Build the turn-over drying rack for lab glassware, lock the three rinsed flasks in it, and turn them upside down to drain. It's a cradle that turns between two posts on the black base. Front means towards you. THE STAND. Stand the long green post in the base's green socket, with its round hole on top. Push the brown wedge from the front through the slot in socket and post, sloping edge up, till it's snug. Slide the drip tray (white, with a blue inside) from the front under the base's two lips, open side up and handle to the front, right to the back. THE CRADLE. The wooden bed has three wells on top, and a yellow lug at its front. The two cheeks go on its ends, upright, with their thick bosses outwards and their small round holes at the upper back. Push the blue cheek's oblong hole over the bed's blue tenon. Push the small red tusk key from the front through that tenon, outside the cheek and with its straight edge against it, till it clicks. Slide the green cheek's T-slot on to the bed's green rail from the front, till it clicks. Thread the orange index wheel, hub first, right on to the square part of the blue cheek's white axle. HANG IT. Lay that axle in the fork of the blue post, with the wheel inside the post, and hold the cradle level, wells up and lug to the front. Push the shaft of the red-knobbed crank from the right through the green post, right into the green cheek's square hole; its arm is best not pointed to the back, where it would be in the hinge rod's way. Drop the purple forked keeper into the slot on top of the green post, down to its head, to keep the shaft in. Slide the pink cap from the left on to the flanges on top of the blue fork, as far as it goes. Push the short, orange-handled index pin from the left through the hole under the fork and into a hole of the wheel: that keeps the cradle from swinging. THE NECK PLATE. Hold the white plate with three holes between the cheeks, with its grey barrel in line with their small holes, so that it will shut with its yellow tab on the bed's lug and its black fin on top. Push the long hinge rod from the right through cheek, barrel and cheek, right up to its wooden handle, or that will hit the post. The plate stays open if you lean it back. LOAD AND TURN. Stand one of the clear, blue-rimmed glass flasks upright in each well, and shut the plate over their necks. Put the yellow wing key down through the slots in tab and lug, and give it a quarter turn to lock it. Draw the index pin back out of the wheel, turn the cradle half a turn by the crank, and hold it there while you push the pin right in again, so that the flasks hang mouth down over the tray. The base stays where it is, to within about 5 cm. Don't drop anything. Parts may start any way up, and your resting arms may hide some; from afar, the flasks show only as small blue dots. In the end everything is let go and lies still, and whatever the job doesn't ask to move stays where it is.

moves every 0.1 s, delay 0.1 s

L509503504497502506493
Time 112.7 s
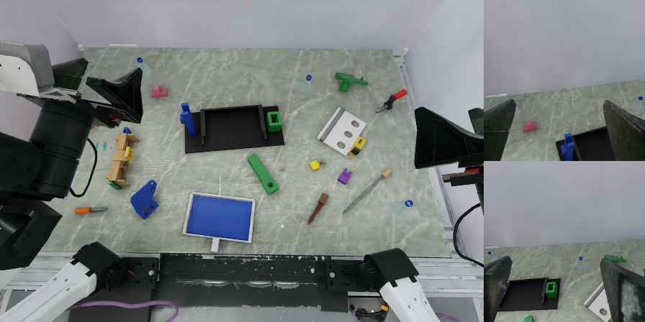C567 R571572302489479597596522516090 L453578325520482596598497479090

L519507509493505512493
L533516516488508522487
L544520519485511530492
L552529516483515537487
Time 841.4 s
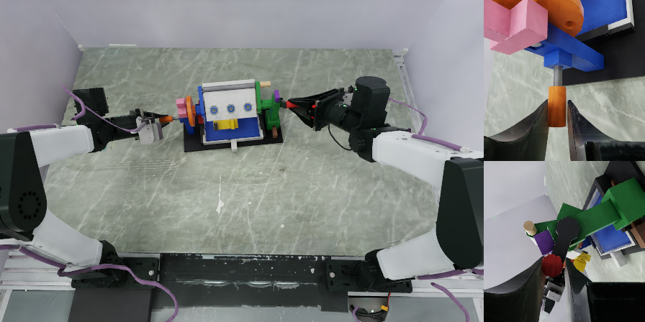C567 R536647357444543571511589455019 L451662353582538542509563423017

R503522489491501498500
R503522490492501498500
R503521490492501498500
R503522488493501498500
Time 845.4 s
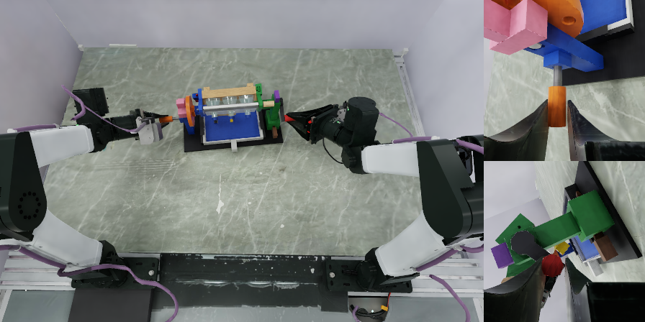C567 R537660355445541572510589457019 L451662352582538542509563423017

R500505498
R500504497
R500504497
R500503497
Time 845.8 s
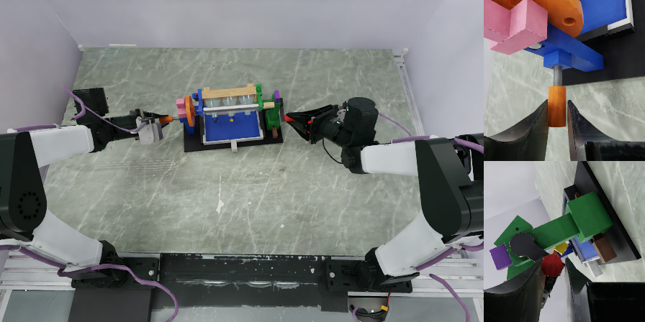C567 R537660355445541572510589457019 L451662352582538542509563423017

R500504499
R500505500
R500508503499500500500
R500510506
R499510508
R499508508
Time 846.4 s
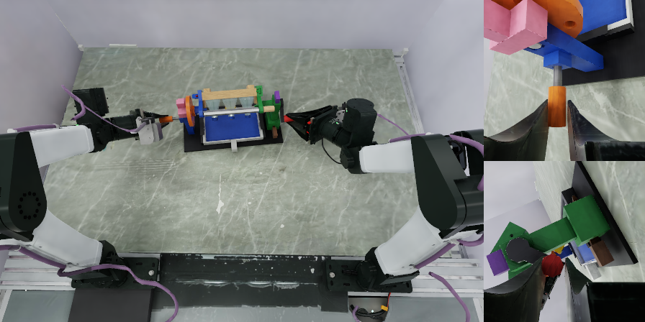C567 R537662356445541573509590457019 L451662352582538542509563423017

R498507507
R498507507
R498507508
R499507508
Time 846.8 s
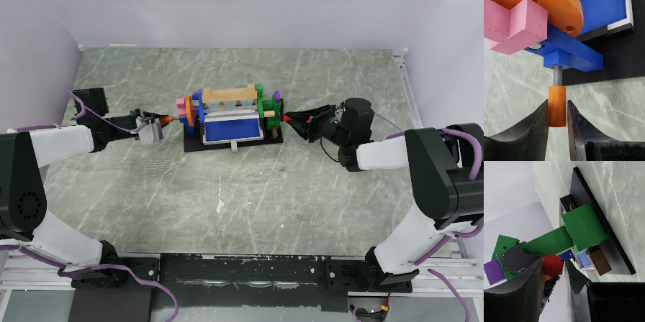C567 R537664358445541573509590457019 L451662352582538542509563423017

R499507508
R499507508
R498506508497499499500
R498506508497499499500
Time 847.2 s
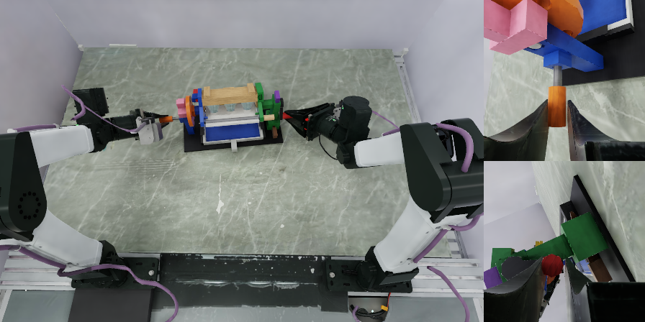C567 R537665360445540573509590457019 L451662352582538542509563423017

R498506508497499499500
R498506508497499499500
R498506509497499499500
R498506508496499499500
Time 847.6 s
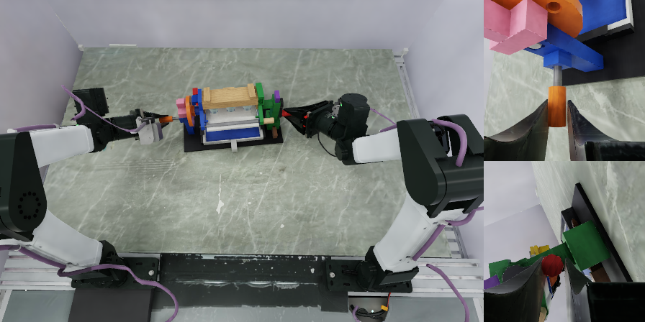C567 R536665363445540573509590457019 L451662352582538542509563423017

R499505506496499498500
R499505503496499498500
R499505501497499498500
R500505500497499499500
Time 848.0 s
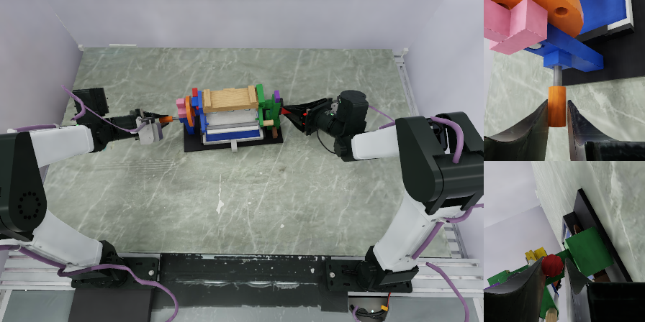C567 R536666365445541573509590457019 L451662352582538542509563423017

R500505500497499499500
R500505500497499499500
R499505500497499499500
R499505500497499499500
R499505500497499499500
R499505500497499499500
R499505500497499499500
R500505500497499499500
R500505499
R501505499
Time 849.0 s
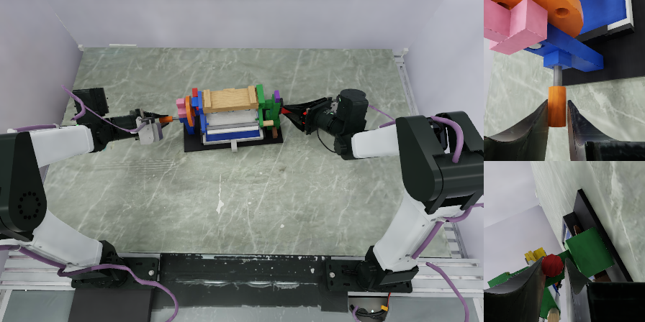C567 R536666365444541572509589456019 L451662352582538542509563423017

R501505499
R501504499
R501504498
R501504498
R501505499
R501504498
R501504498
R501504499
R501504499
R501504499
R501504499
R501504498 L505504498498500501500
R501504498 L509507495497499501500
R501504498 L509508495496499501500
R501504498 L511507497497499501500
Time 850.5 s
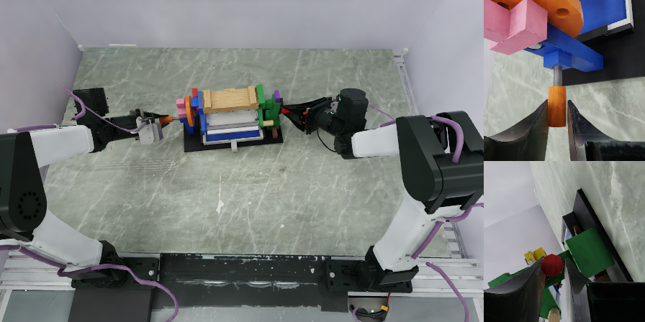C567 R536666365444542572509589455019 L451662352582538542510563423017

R501503497 L512506498497499501500
R502503498 L513505499497499500500
R502503498 L514504499
R502503497 L512504499498500499500
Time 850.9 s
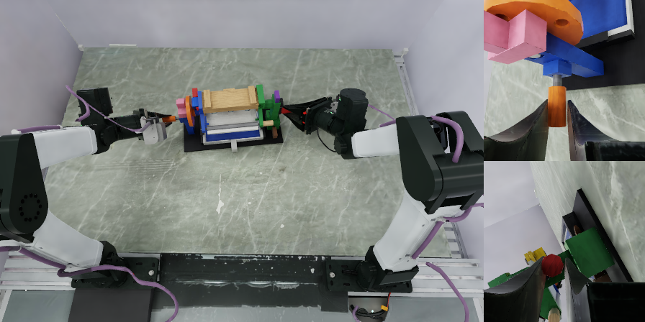C567 R536666365444542572509589455019 L454662353582539542509563423017

R501503497 L510502500499500499500
R501503497 L508499502501500499500
R501503497 L507500502
R501503497 L507500502
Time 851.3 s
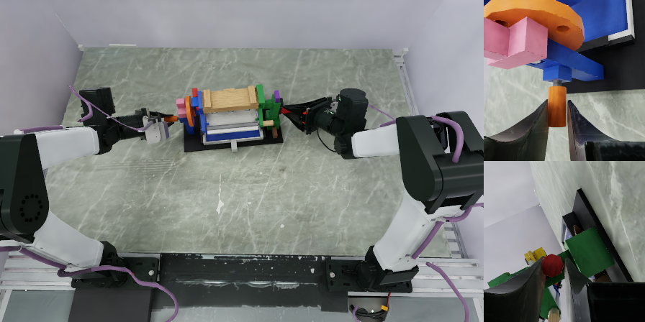C567 R536666365444542571509589455019 L455662353582539542510562423017

R501503497 L507500502
R501503498 L507499502
R501503498 L507500502
R501503497 L507500502
R501503497 L507500502
R501503497 L507499502
R501503497 L507500502
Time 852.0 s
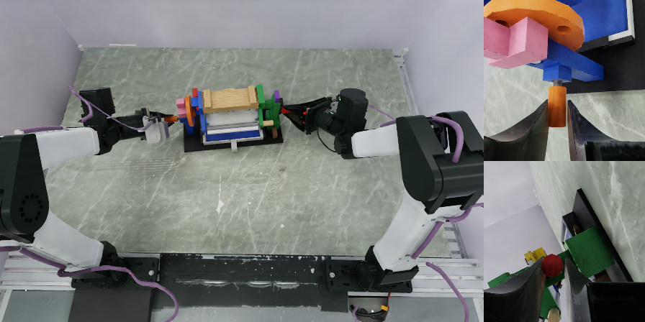C567 R536666365444542571509589455019 L455662353582538542511562423017

R501503497 L506500502
R501503497 L505500502
R501503497 L504500501
R501503497 L504500501
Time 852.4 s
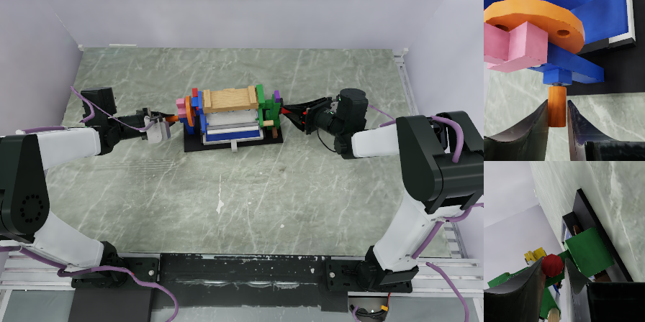C567 R536666365444542571509589455019 L455662353582538542511563423017

R501503497 L504500501
R501503498 L504500501
R501503497 L504500501
R501503497 L503500501
R501503497 L503500501
R501503497 L502500501
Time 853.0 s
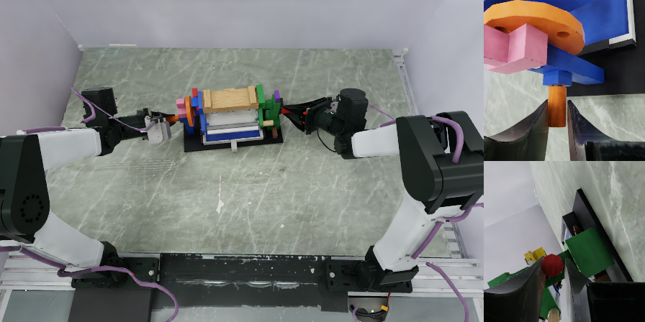C567 R536666365444542571509589455019 L456662353582538543511563423017

R501503497 L502500501
R501503497
R501503497
R501503497
R501503497
R501502499
R500500500500500500500
R500500500500500500540 L501500501501501500540
R500500500500500500540 L500500501501501500540
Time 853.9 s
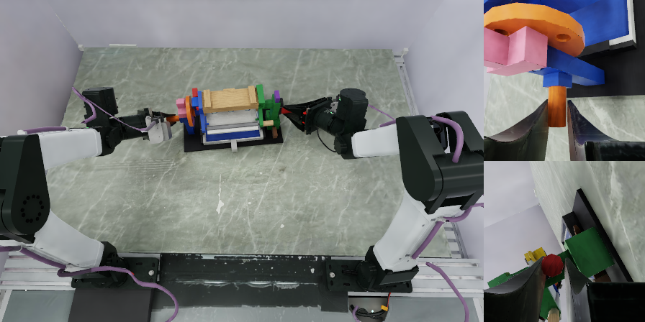C567 R536666365444542571509589455023 L456662353582538542510563423021

R500498501501500501535 L499501501500500500535
R499488505505501503506 L494504501499498501506
R499483507507501503500 L493505501498497502500
R498483507507501503500 L492505501497497502500
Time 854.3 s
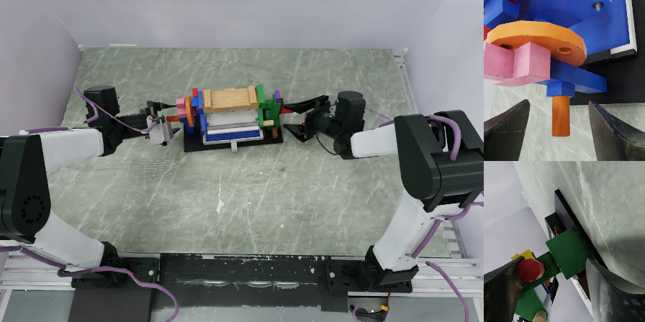C567 R536671363445548568512586450061 L458661353584536541509565425060

R499483507507501503500 L492506500497497502500
R499483507506501503500 L492506500497497502500
R506482498505501503500 L493501494496497502500
R512480488504501504500 L493496487495497502500
R516475481505501504500 L494488480495497502500
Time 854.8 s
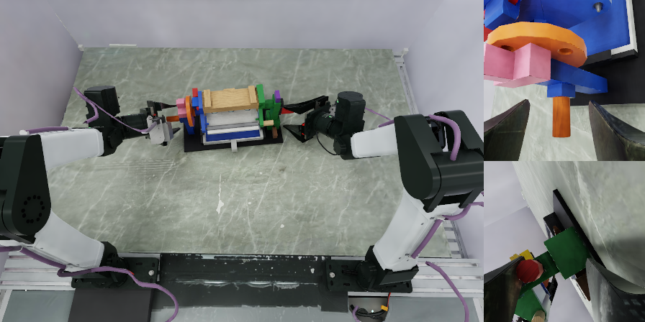C567 R536671362445548568512585449062 L459661353584536541509565425060

R521470479505501504500 L495481476495497502500
R524467479507500502500 L490476476494494499500
R525464481509499501500 L484476477492491497500
R527450482521493495500 L471472481488484489500
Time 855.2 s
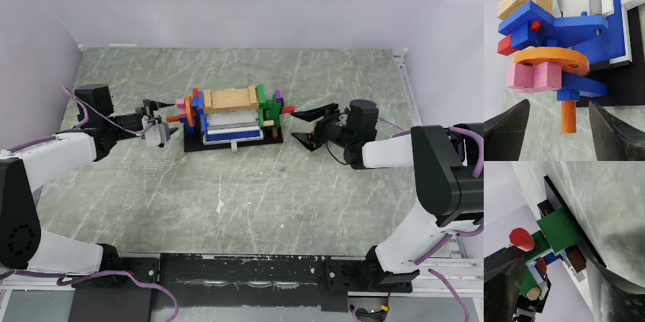C567 R543669354446550568512584448062 L459652348584534542509566426060

R529437485533487490500 L461465487486477481500
R530431488544484484500 L449463490483471473500
R529431489549482479500 L447462492481470468500
R525438488550482476500 L449463490481472465500
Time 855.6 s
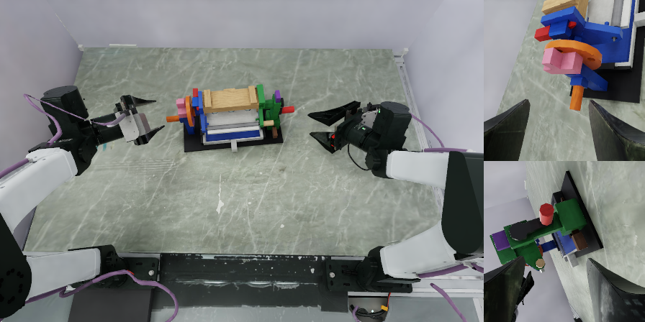C567 R553658349446541573525591467062 L450641344580525554533556424060

R523441489551482473500 L452463489482474464500
R522444489551483471500 L458467486484478466500
R522446488552484470500 L464470485486481468500
R521446488551485468500 L469475488489483473500
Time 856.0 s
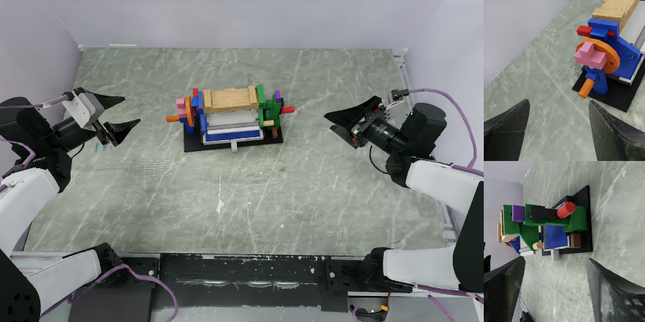C567 R562647345444528578550586505062 L438630340572510569564529429060

R521447488551486467500 L472480490490484477500
R519447489550488466500 L479486492492487481500
R518449488548489466500 L484490494493489485500
R515453489544490468500 L488496497494491489500
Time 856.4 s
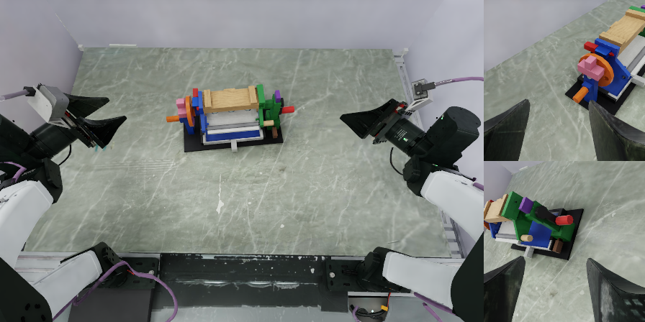C567 R569637342442515580570559539062 L433624337567502574574508433060

R514456489541491469500 L488498500496492493500
R510460490536493473500 L486500502497492496500
R508464491532494477500 L485501503498492498500
R504469493526495482500 L485502503498492499500
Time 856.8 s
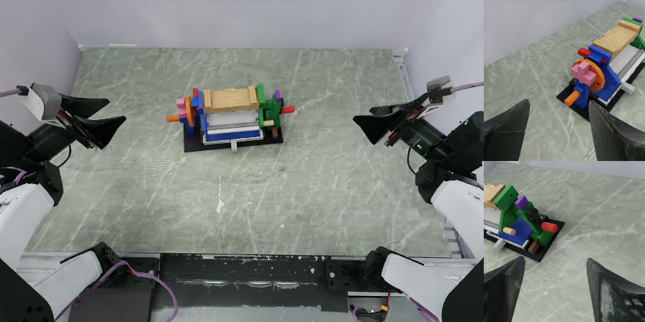C567 R574629339440507580579525556062 L434623335567500574574501433060

R502475495521496486500 L484502503498491499500
R500479497516497490500 L484503504498491499500
R499480497513497493500 L484502504498491499500
R499481497511498496500 L484502504498491499500
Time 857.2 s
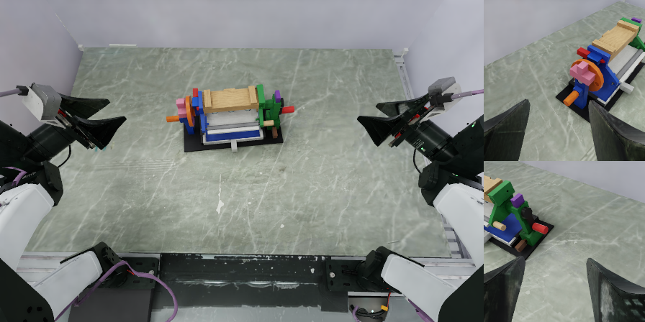C567 R575627338439505579579508561062 L434623335568500574574501432060

R499481496510498497500 L484503504498491499500
R499481497509498498500 L484503504499491499500
R499481497509498498500 L484502504499491499500
R500481497509498498500 L484503504498491499500
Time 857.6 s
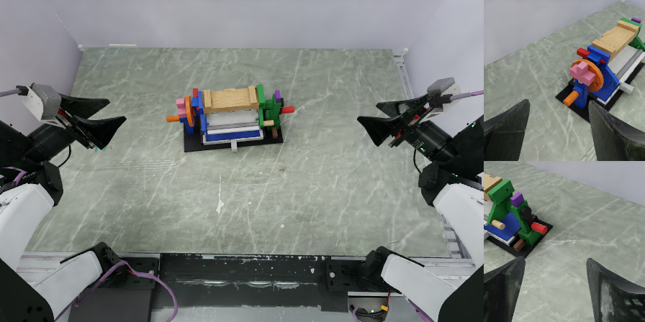C567 R575627338438505579579506561062 L434623335568499574574501432060

R500481497509499498500 L484503504498491499500
R500481497509499498500 L484503504498491499500
R499481497509499498500 L484503504498491499500
R499481497509499498500 L484503504498491499500
R499481497509499498500 L484503504498491499500
R499481497509499498500 L484503504498491499500
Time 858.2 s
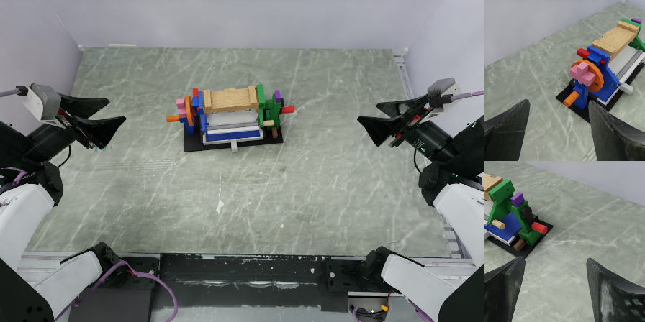C567 R575627338438505579579506561062 L434623335567499574574501433060

R499481497509499498500 L486503504498492499500
R500482498508499498500 L490503503498494499500
R500486499506499499500 L495504502498496500500
R500491500503499500500 L497503501498497500500
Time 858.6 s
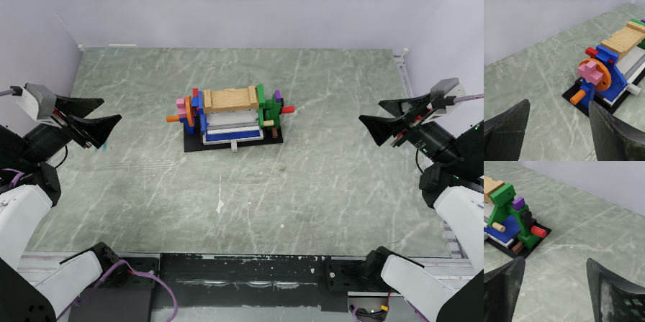C567 R575624338438502578578501562062 L431623336564499577577501436060

R500494500 L497503501
R500495501 L497502501
R501495501 L497502501
R501495501 L498502501
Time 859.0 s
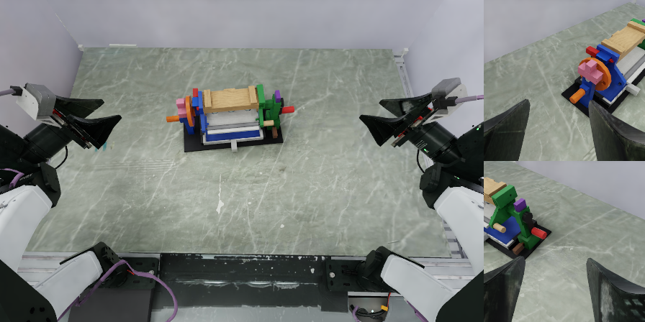C567 R575624337437501578578500563062 L431623336563500578578499437060

R501495501 L498501501
R501495501 L498501501
R501495501 L498501501
R501495501 L498501502
R500496501 L497502502
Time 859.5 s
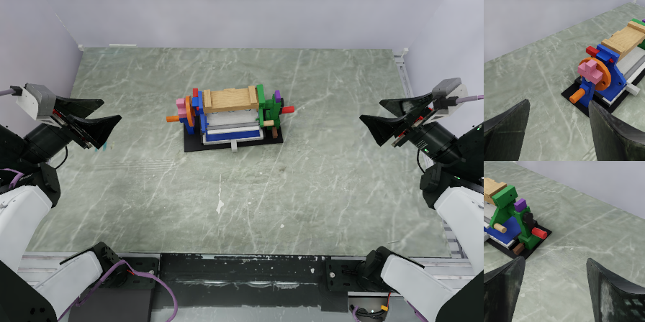C567 R575624337437501578578501563062 L431623336563500578578499437060

R500496502 L498502502
R500496502 L498502502
R500496502 L498502502
R500496502 L498502501
R500496501 L498502501
R500496501 L498501501
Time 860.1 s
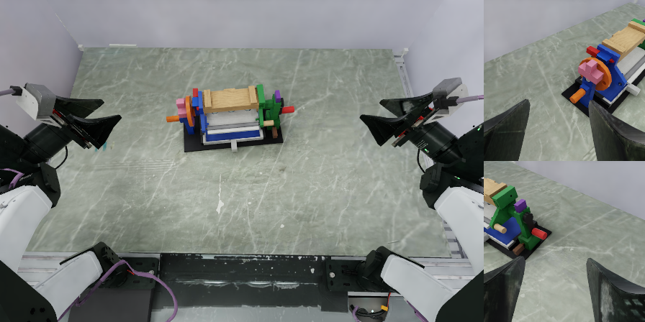C567 R575623337437501578578501563062 L431623336563500578578499438060

R501497501 L498502501
R500497501 L498501501
R500497501 L498501501
R500497501 L498501501
R500497501 L498501501
R500497501 L498501501
R501497501 L498501501
R501497501 L498501501
R500498501
R500498501
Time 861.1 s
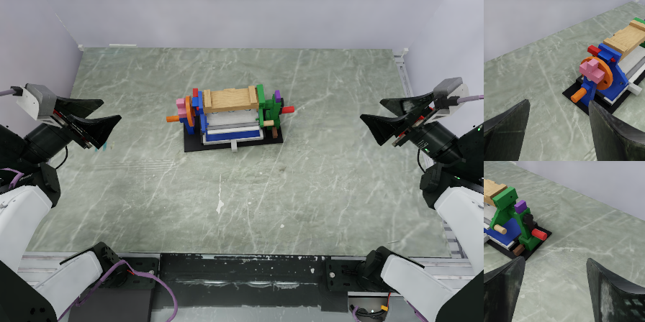C567 R575623337437501578578501563062 L430623336562501578578499438060

R501498501
R501498501
R501498501
R501498501
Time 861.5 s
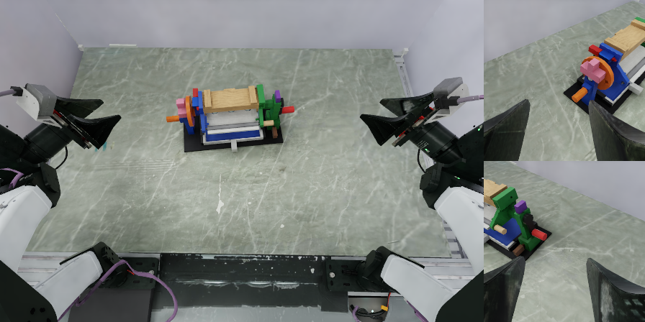C567 R575623337437501578578501563062 L430624336562501579579500438060

done
